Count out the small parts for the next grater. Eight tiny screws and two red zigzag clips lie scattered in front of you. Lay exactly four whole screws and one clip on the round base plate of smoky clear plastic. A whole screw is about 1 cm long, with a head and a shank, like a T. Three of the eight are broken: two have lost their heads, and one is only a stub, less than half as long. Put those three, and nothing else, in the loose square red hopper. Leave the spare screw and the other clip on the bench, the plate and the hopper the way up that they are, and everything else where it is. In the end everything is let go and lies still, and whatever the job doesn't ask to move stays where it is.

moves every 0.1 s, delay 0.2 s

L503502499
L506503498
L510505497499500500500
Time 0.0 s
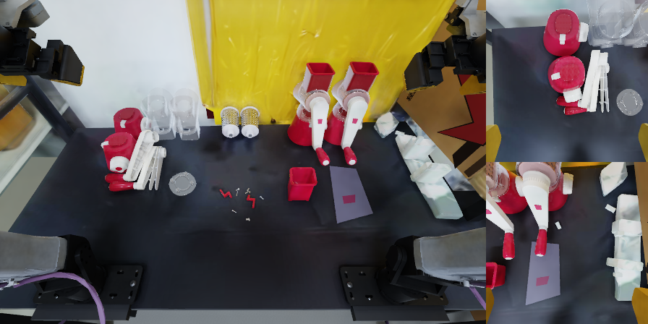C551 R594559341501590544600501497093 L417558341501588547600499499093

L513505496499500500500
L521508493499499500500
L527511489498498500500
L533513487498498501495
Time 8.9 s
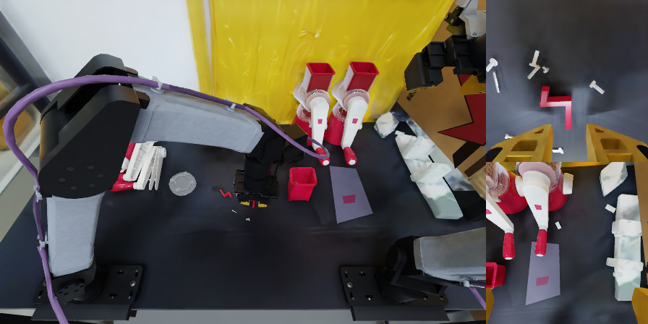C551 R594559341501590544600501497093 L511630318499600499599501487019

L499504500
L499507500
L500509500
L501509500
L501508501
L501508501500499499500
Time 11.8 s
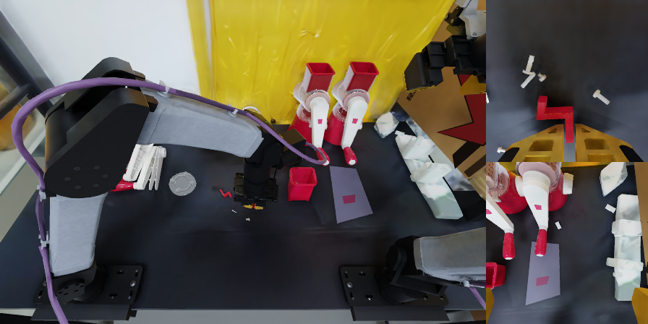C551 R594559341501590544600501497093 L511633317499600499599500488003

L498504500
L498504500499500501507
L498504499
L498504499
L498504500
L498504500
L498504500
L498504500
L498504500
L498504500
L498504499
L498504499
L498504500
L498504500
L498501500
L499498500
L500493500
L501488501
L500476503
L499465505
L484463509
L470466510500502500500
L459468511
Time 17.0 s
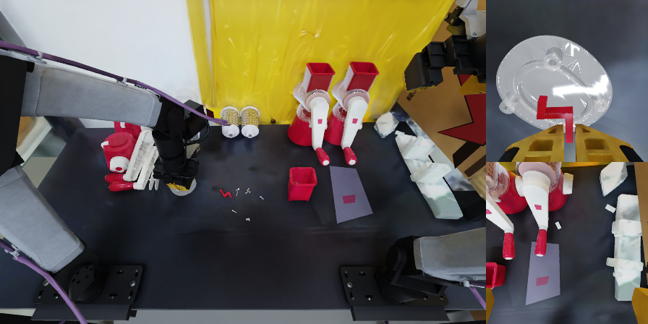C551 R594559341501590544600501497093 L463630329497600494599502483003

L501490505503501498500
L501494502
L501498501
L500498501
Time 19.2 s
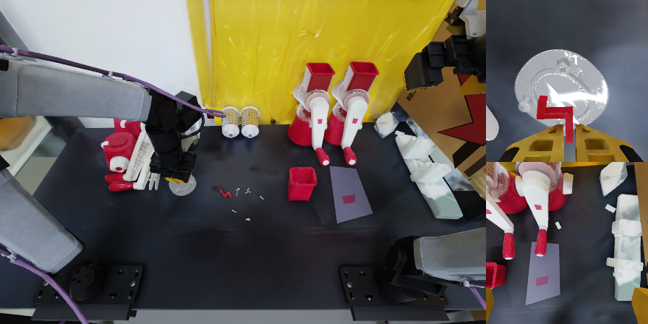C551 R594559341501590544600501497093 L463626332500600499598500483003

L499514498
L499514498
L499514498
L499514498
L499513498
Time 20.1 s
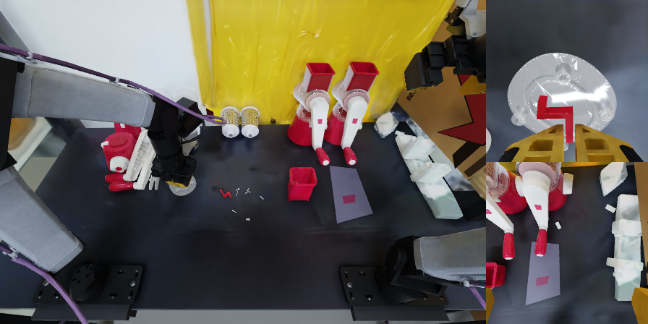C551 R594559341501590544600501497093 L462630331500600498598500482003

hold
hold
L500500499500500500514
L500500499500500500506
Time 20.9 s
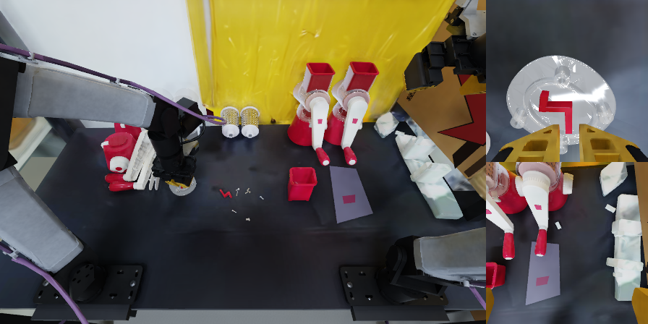C551 R594559341501590544600501497093 L462630332500600499598500482009

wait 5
L500496501
L501493501
L501488502
L502483503
L508476501500503500500
L514469499500507500500
L521473492500514500513
L526478484499520501513
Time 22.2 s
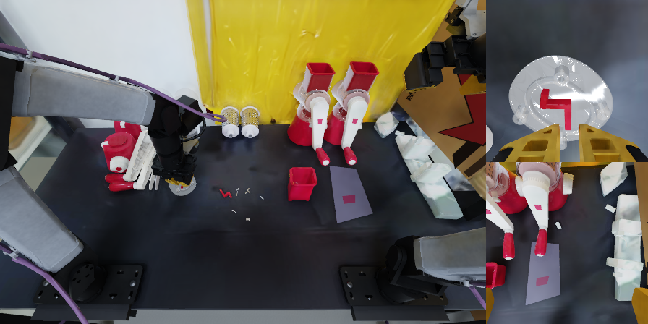C551 R594559341501590544600501497093 L463629332500600498598500482009

L528485480499524501508
L528487481499525501500
L528490483500526500500
L529492483500526501500
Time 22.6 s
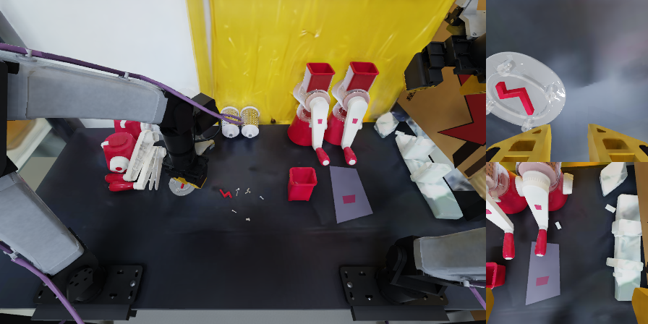C551 R594559341501590544600501497093 L472625328500600499593500463021

L529495482499527501500
L530497483499527502500
L529498483499527502500
L529497483499527502500
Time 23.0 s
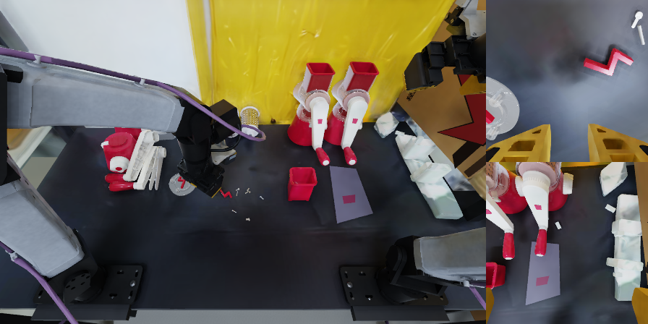C551 R594559341501590544600501497093 L482624323501600500579499439022

L529497483499527502500
L529497483499527502500
L528498483499527502500
L528498482499527502500
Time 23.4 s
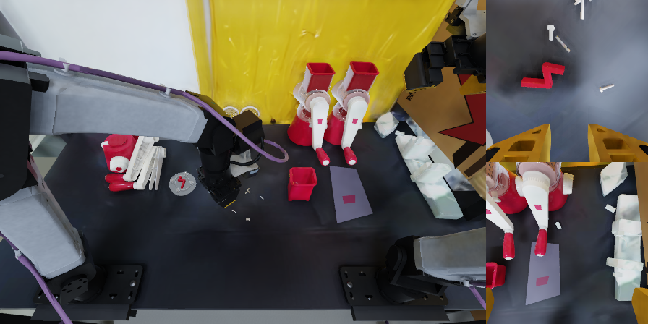C551 R594559341501590544600501497093 L492624318501600500560500420022

L527499483499526502500
L525499484499525502500
L518499488499520503500
L512503491499517503500
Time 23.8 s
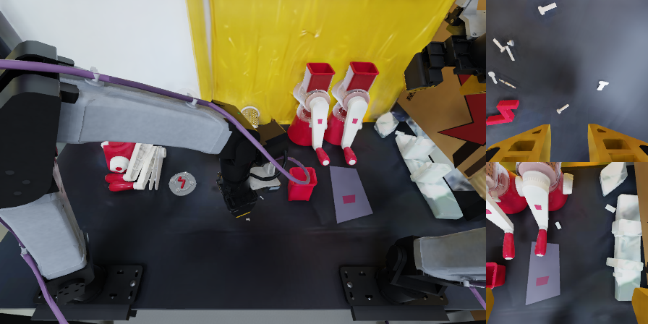C551 R594559341501590544600501497093 L502625313501600500537500407022

L507506493499515503500
L505508493500514503500
L507507494500513502500
L508505496500510501500
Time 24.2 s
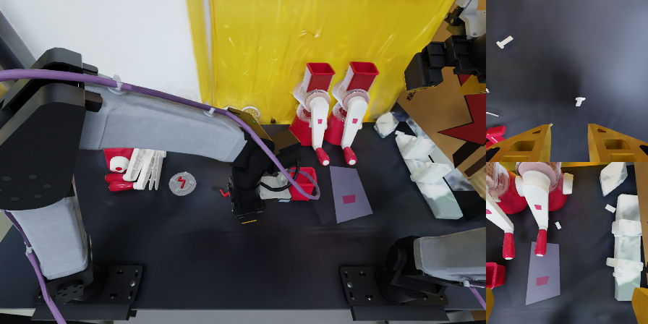C551 R594559341501590544600501497093 L506627310500600500521500402022

L506506498500509500500
L506506500501509499500
L506508501501509499500
L504509500501508500500
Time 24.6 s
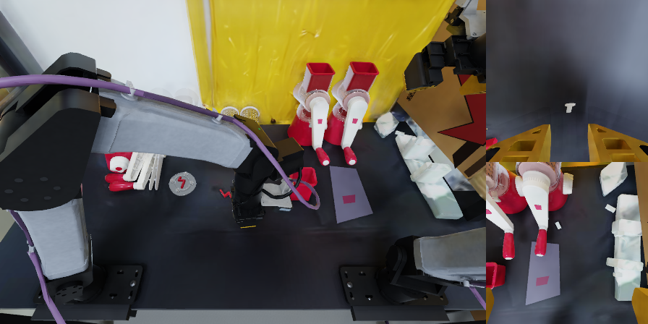C551 R594559341501590544600501497093 L506629308498600499512499401022

L501509499500506501500
L500507499500504501500
L501505499
L501504499
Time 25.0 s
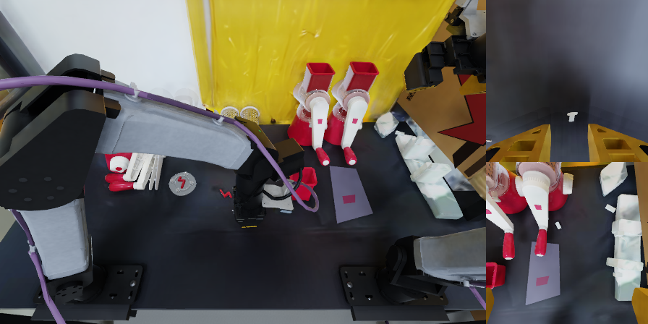C551 R594559341501590544600501497093 L507630309499600500506500400022

L500504498
L500504499
L500502499
hold
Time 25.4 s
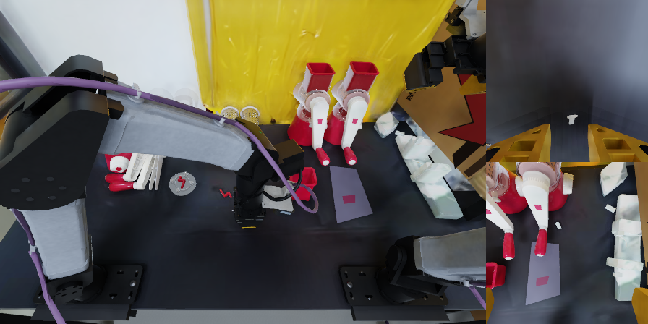C551 R594559341501590544600501497093 L508631309499600499504500400022

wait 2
L500502499
L500504499
L500507499
L500509499
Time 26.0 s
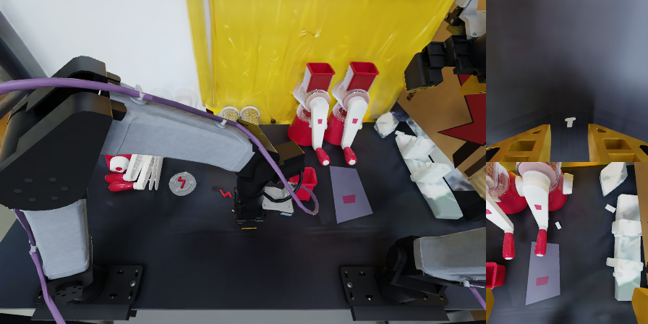C551 R594559341501590544600501497093 L508631308499600499504499400022

L500507500
L501503500
hold
hold
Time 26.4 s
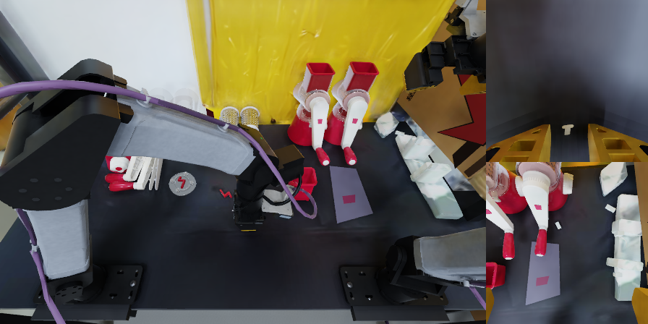C551 R594559341501590544600501497093 L507633308498600499503499400022

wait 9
L500502500500499500495
L500502500500499500495
L500502500500499500494
L500502500500499500494
L499502500499499500494
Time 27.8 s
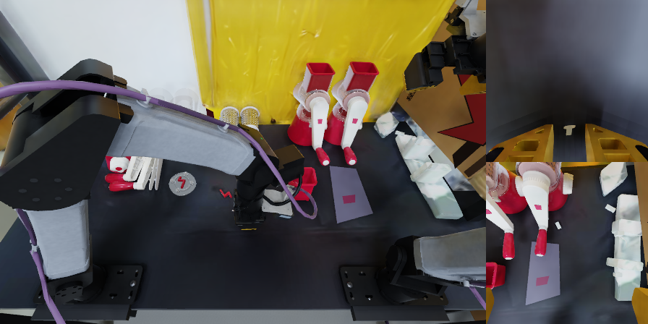C551 R594559341501590544600501497093 L507633308498600500503500400017

L499502500499499500495
L499501500499499501495
L499501500499499501495
L499501500500500501495
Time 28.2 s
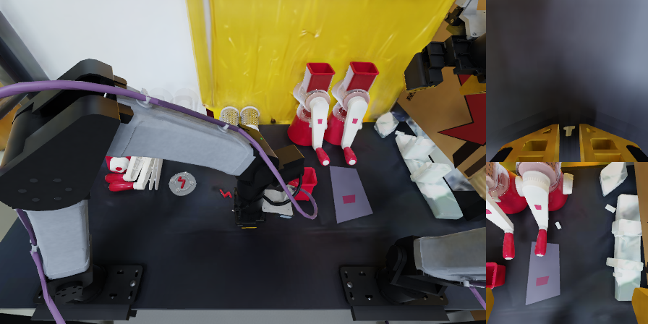C551 R594559341501590544600501497093 L508633308499600500503500400008

L500501500500500500495
hold
hold
L499501500500500500507
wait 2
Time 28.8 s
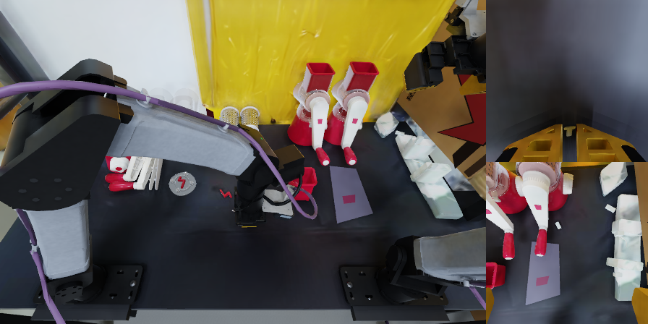C551 R594559341501590544600501497093 L508633308499600500503500400005

hold
L499501500
L498501499
L498501499
L498501499
L498501500
L498501500
L498501499
L498501499
L498501500
L499499500
L499496500
L500491500
L502486501
L502477502
L502467504500499500500
L490463511500498500500
L478463517500497499500
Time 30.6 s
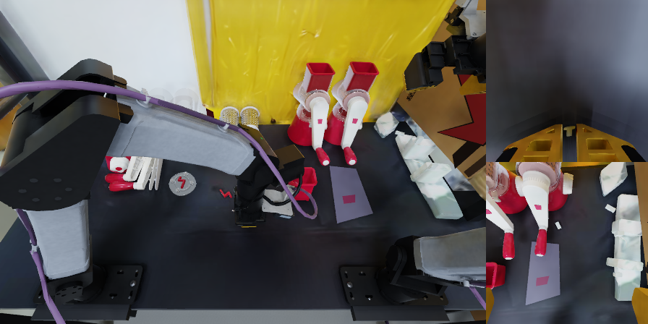C551 R594559341501590544600501497093 L508633308498600500503500400005

L473466517
L466468519501498498500
L464472517501499498500
L461477517
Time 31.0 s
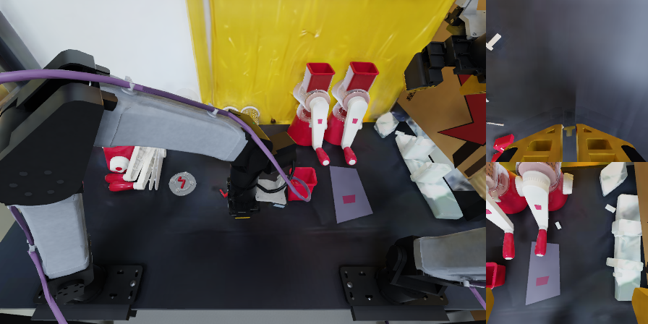C551 R594559341501590544600501497093 L503629312496600499507499400005

L461478520501500497500
L461478521502500497500
L464478520502500496500
L465478521503501496500
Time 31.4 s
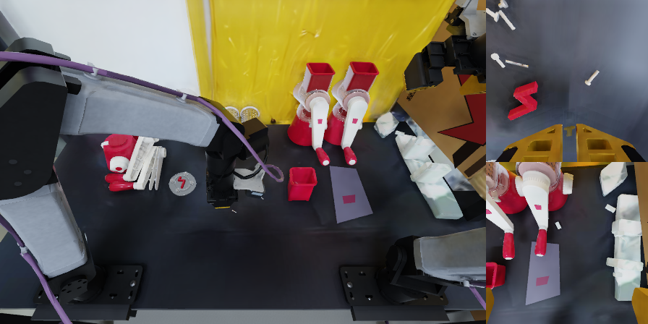C551 R594559341501590544600501497093 L489627318495600497512498401005

L465479522503501496500
L466479521504501496500
L467480521504501496500
L470481520504502496500
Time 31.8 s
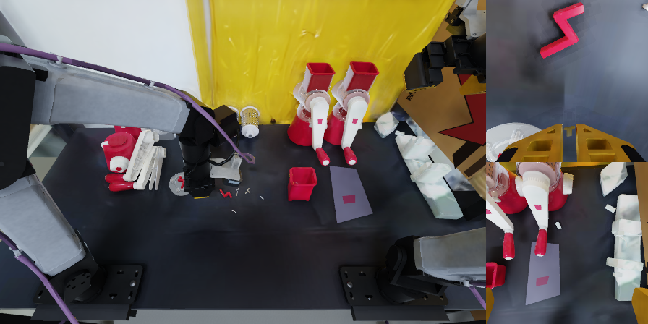C551 R594559341501590544600501497093 L476627324495600496516497401005

L474483518504503496500
L482483514504503496500
L487486512505503496500
L491487511505503496500
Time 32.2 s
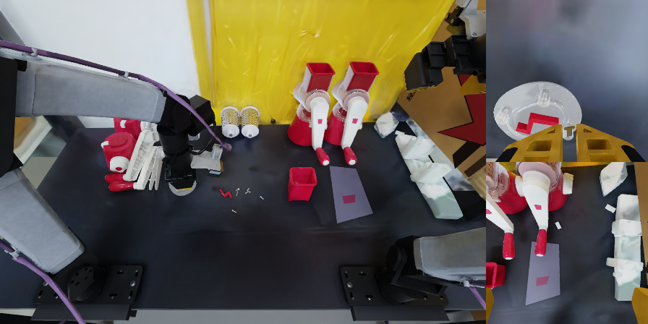C551 R594559341501590544600501497093 L465626329496600495518496402005

L492488511506502496500
L493487512506502496500
L495487512506501496500
L498485511506501496500
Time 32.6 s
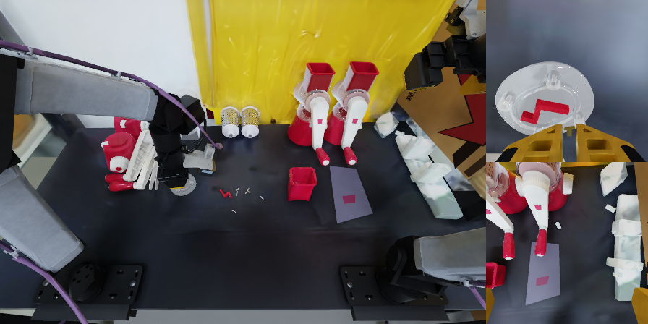C551 R594559341501590544600501497093 L461628330496600494518495402005

L499487510506501496500
L499490509506501497500
L498492509505501497500
L498490509505501497500
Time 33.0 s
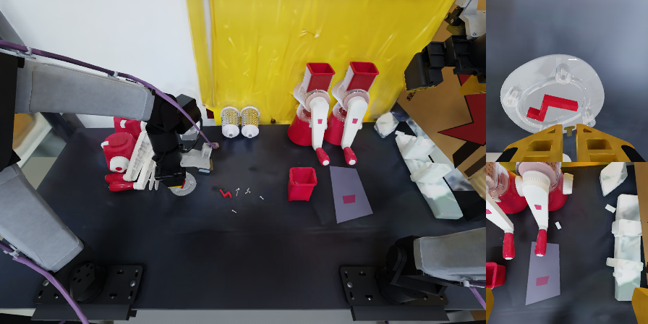C551 R594559341501590544600501497093 L460628331496600495518495402005

L500489509505501497500
L501488508505501497500
L501488507505501497500
L501487507504501497500
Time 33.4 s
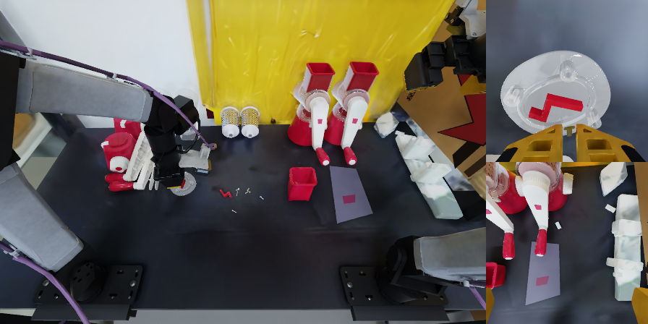C551 R594559341501590544600501497093 L459629332497600495518496402005

L501487507504501498500
L502487506504500498500
L502488506504500498500
L502490504503500498500
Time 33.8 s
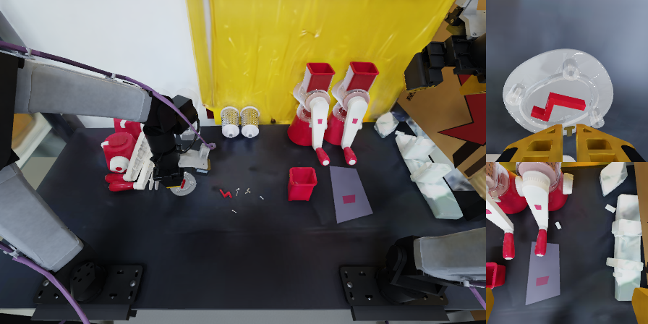C551 R594559341501590544600501497093 L458629332497600496517497402005

L501494503
L501497502
L501498501
hold
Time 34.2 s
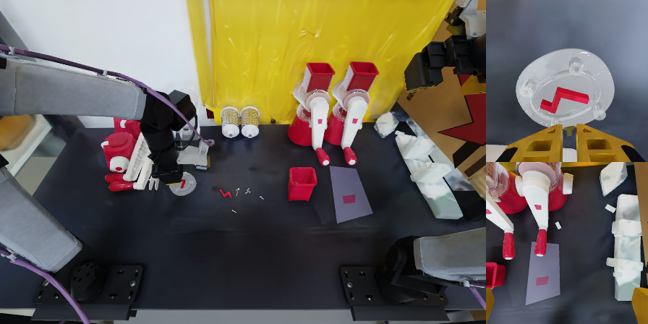C551 R594559341501590544600501497093 L459627333499600500517500401005

hold
hold
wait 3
L500502498
L501504498
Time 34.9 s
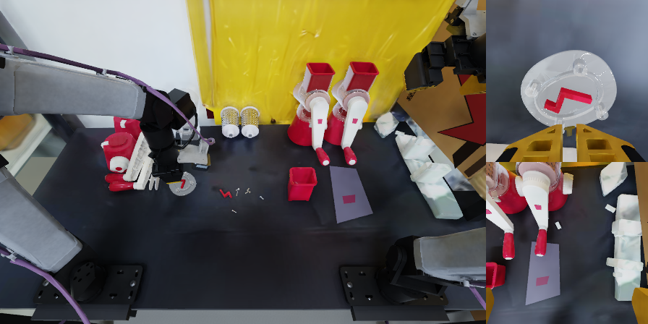C551 R594559341501590544600501497093 L459626334499600500517500401005

L501507498
L502510498
L502510498
L502512498
L501515498
L501515498
L501515498
L501513497
L501513497
L501513497
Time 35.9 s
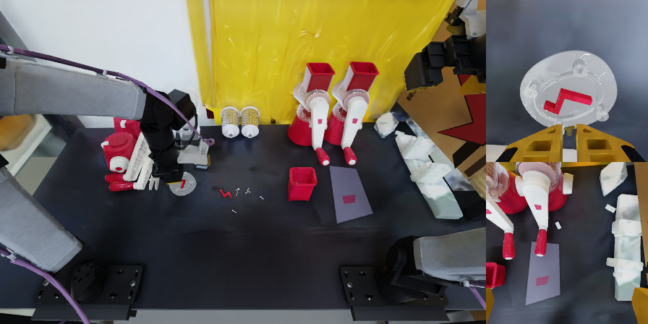C551 R594559341501590544600501497093 L459627334499600501517501401005

L501513497
L501511498
L501508499
L501505500
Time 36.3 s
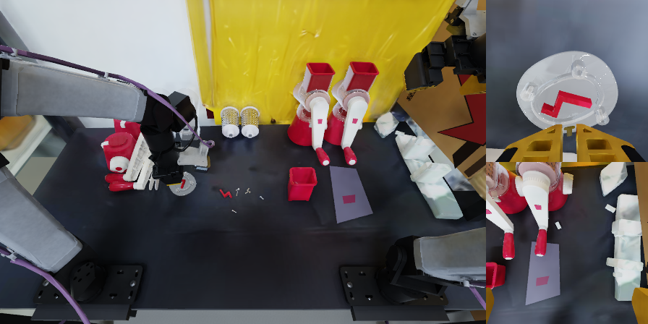C551 R594559341501590544600501497093 L459628334499600500517500401005

L501502500
hold
hold
hold
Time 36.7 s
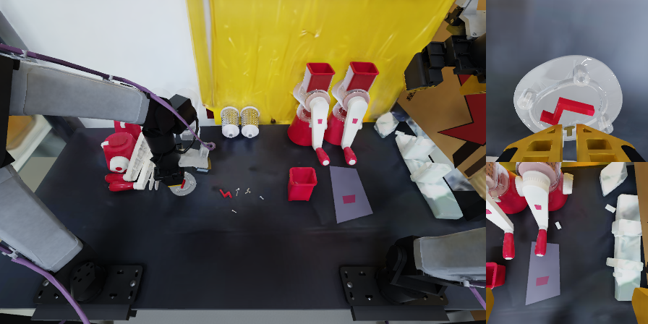C551 R594559341501590544600501497093 L459630334499600500517500401005

hold
hold
L500500498499500500514
L500500499499500500505
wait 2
